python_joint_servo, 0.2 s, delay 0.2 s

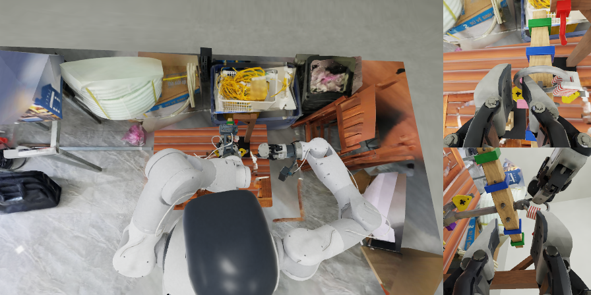R joints -39 -25 18 -85 -107 3 -73, 376 -151 307, -9 99 -4, 21 6 98, 33. L joints -49 -110 43 -110 -132 39 45, 432 -4 329, 80 14 -58, 7 -99 -15, 8. Camera 73 3 1325, 30 1 -95, 4 -100 0
right.servo_j([-0.680, -0.430, 0.310, -1.492, -1.864, 0.050, -1.271])
right.gripper.move(0.033)
left.servo_j([-0.850, -1.912, 0.751, -1.918, -2.298, 0.687, 0.785])
left.gripper.move(0.008)

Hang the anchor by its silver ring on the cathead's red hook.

right.gripper.move(0.034)
left.servo_j([-0.735, -1.937, 0.738, -1.855, -2.330, 0.710, 0.961])
left.gripper.move(0.000)
